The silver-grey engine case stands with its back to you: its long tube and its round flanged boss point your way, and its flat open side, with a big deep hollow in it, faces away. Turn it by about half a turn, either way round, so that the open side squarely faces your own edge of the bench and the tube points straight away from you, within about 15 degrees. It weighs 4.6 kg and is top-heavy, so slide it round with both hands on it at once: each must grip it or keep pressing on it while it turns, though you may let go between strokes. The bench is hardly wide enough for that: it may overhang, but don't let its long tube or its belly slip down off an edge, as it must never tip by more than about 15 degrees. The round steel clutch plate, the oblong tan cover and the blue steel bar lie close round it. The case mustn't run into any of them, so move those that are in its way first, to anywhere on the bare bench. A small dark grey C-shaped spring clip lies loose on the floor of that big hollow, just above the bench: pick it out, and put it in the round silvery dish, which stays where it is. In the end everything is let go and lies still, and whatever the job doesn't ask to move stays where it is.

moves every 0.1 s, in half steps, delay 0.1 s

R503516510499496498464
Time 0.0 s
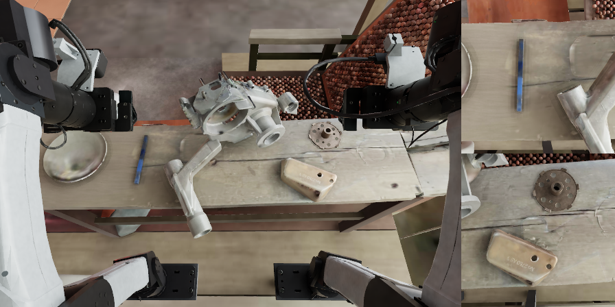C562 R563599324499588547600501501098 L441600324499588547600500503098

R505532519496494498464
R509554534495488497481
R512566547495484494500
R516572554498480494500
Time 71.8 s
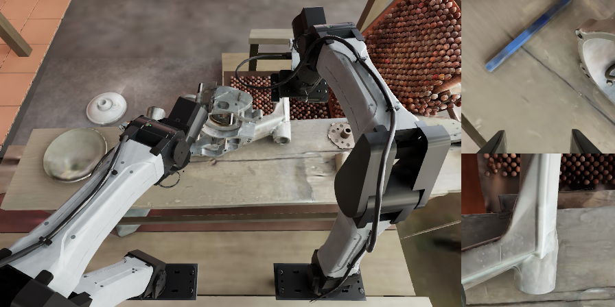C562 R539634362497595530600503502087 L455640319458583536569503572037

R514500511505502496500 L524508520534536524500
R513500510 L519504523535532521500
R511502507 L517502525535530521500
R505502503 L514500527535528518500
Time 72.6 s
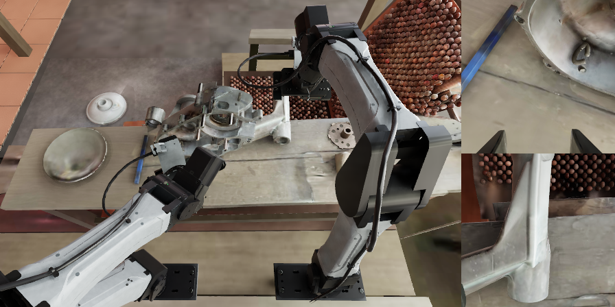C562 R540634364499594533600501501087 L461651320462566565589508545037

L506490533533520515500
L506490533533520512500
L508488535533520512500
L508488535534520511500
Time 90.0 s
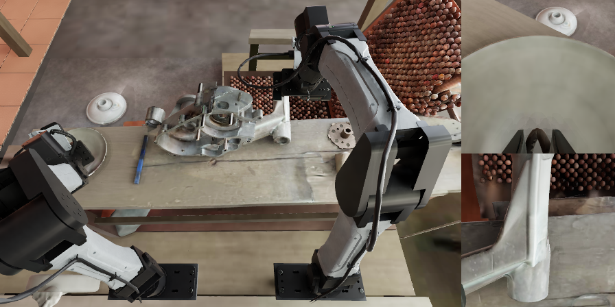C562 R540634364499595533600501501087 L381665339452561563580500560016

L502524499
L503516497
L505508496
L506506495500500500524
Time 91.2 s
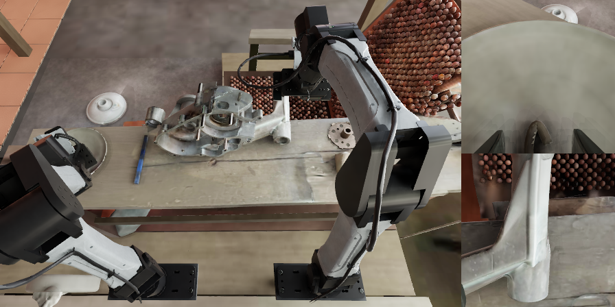C562 R540634364499595533600501501087 L382669339452562563580500560039

L498412501
L510390487497500497500
L523390468490500490500
L548410435478500482500
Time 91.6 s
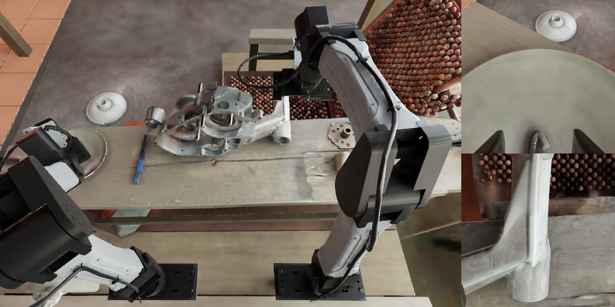C562 R540634364499595533600501501087 L382654338452560564580500560039

L565432412466500474500
L563462416466500474500
L555482428468502477500
L538502449475502482500
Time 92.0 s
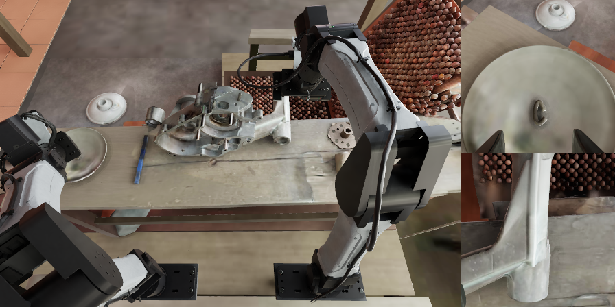C562 R540634364499595533600501501087 L388643330456568558580500561039

L526506466483500485500
L515496483492500493500
L507486492
L502480496
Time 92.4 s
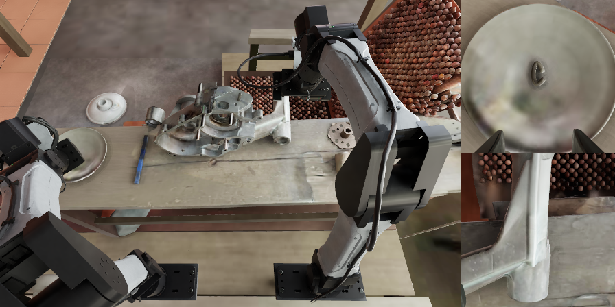C562 R540634364499595533600501501087 L392646325461576551580500560039

L500478497
L500480500
L498484501
L500494500
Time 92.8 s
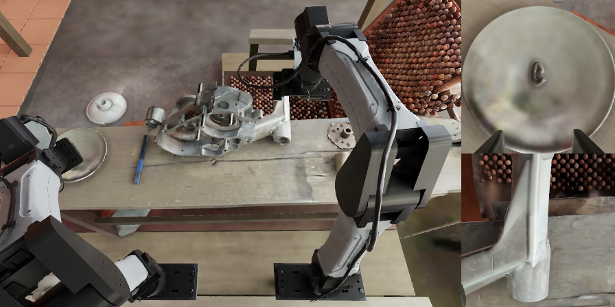C562 R540634364499595533600501501087 L392644325461576552580500560039

hold
hold
hold
hold
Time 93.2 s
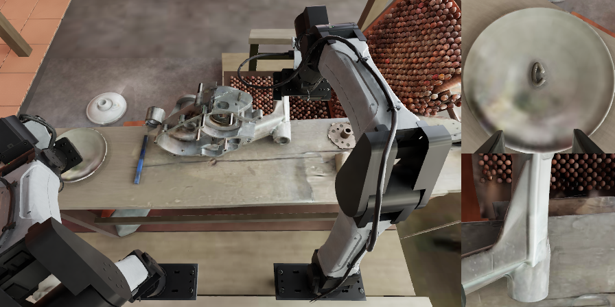C562 R540634364499595533600501501087 L392643325461576552580500560039

hold
hold
hold
hold
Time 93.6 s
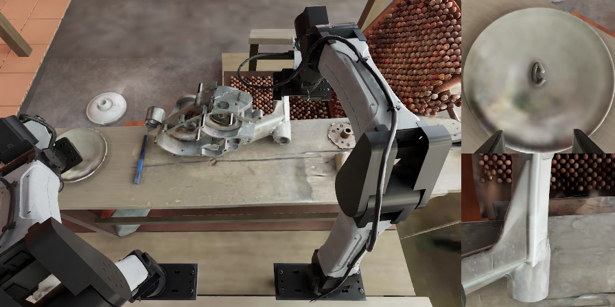C562 R540634364499595533600501501087 L392643325461576552580500560039

hold
hold
hold
hold
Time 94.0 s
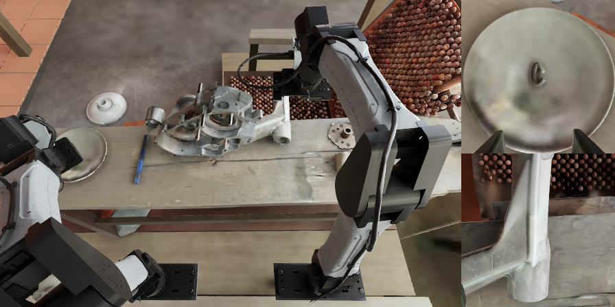C562 R540634364499595533600501501087 L392643325461576552580500560039

hold
hold
hold
hold
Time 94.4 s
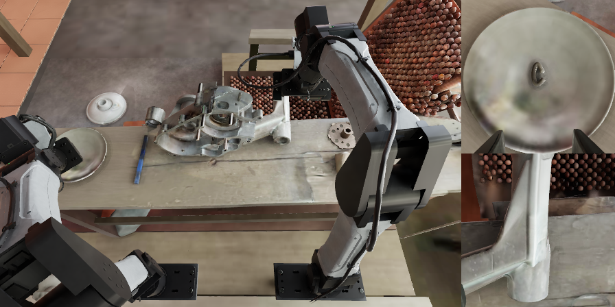C562 R540634364499595533600501501087 L392643325461576552580500560039

done
